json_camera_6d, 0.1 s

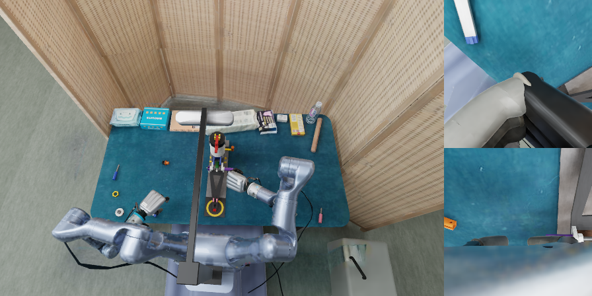R 85 153 1201, 24 7 97, -96 -14 25, 23, tips -9 103 116, -23 120 144, -29 85 92, -45 83 82, -60 78 70. L -285 283 1200, 32 37 87, 56 -81 14, 34, tips -2 92 117, 16 121 144, 19 65 66, 34 65 59, 50 71 53. Camera 1322, 0 -46 -89
{"right": {"position": [0.085, 0.153, 1.201], "rotation": [-0.156, 0.987, -0.030, -0.957, -0.143, 0.252], "gripper": 0.023, "thumb": [-0.009, 0.103, 0.116], "index": [-0.023, 0.120, 0.144], "middle": [-0.029, 0.085, 0.092], "ring": [-0.045, 0.083, 0.082], "little": [-0.060, 0.078, 0.070]}, "left": {"position": [-0.285, 0.283, 1.200], "rotation": [-0.764, -0.446, 0.466, 0.563, -0.813, 0.144], "gripper": 0.034, "thumb": [-0.002, 0.092, 0.117], "index": [0.016, 0.121, 0.144], "middle": [0.019, 0.065, 0.066], "ring": [0.034, 0.065, 0.059], "little": [0.050, 0.071, 0.053]}}

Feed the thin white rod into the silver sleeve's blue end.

{"right": {"position": [0.105, 0.159, 1.197], "rotation": [-0.144, 0.989, -0.046, -0.955, -0.126, 0.270], "gripper": 0.030, "thumb": [-0.009, 0.103, 0.116], "index": [-0.023, 0.119, 0.144], "middle": [-0.029, 0.085, 0.092], "ring": [-0.045, 0.083, 0.082], "little": [-0.060, 0.078, 0.070]}, "left": {"position": [-0.291, 0.293, 1.204], "rotation": [-0.779, -0.450, 0.435, 0.569, -0.799, 0.192], "gripper": 0.033, "thumb": [-0.002, 0.092, 0.117], "index": [0.016, 0.120, 0.144], "middle": [0.019, 0.065, 0.066], "ring": [0.034, 0.065, 0.059], "little": [0.050, 0.071, 0.053]}}
